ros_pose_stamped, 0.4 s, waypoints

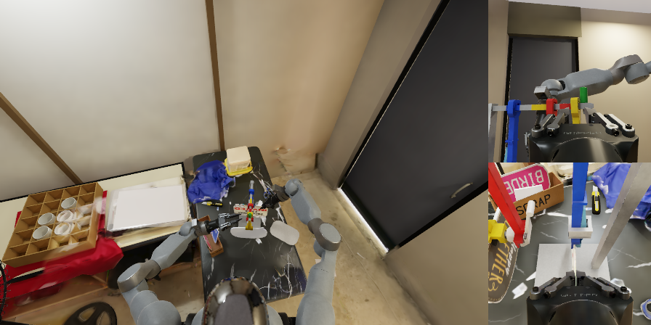R 655 -134 169, 5 57 -82, 100 -8 0, 3. L 509 -1 332, 15 -94 30, -99 -17 -2, 26. Camera -47 -12 1398, 66 -1 -75, -1 -100 1
right_pose: {position: {x: 0.6552, y: -0.1342, z: 0.1686}, orientation: {x: -0.701, y: -0.646, z: -0.221, w: 0.203}}
right_gripper: {position: 0.0028}
left_pose: {position: {x: 0.5087, y: -0.0008, z: 0.3320}, orientation: {x: 0.446, y: -0.386, z: 0.620, w: 0.517}}
left_gripper: {position: 0.0259}

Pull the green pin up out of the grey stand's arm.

right_pose: {position: {x: 0.6551, y: -0.1347, z: 0.1683}, orientation: {x: -0.702, y: -0.646, z: -0.221, w: 0.203}}
right_gripper: {position: 0.0000}
left_pose: {position: {x: 0.4893, y: -0.0021, z: 0.3406}, orientation: {x: 0.416, y: -0.344, z: 0.648, w: 0.538}}
